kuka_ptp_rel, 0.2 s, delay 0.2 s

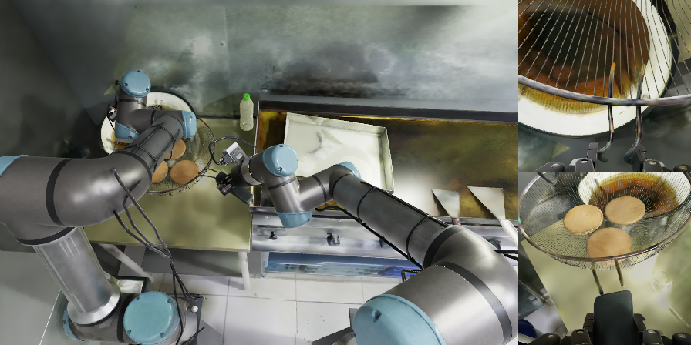R joints 119 -84 119 -155 -70 162, 390 173 365, 25 52 -82, 81 -57 -12, 37. L joints 90 -69 102 -145 -58 -52, 658 578 350, 32 53 -79, -85 53 0, 35. Camera -82 42 1213, 52 3 -86, 6 -100 0

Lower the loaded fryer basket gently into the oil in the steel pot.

R: PTP_REL {A1 -0.62, A2 7.18, A3 -11.29, A4 5.77, A5 1.34, A6 -3.69}
R: GRIP(0.4)
L: PTP_REL {A1 2.03, A2 5.90, A3 -9.78, A4 4.22, A5 0.46, A6 -0.63}
L: GRIP(0.0)
